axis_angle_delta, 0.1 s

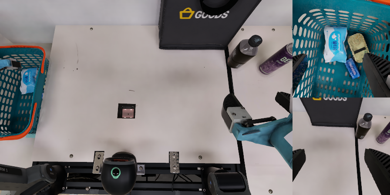R 201 -282 467, 76 1 -65, 4 -100 3, 94. L 389 509 215, 36 7 -93, 17 -99 -1, 87. Camera 99 -49 827, 28 1 -96, 1 -100 -1

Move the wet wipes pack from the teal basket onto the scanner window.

left position: 1.2 0.6 -4.2; rotation: -0.15 -0.12 0.98 3.0; gripper: 8.6
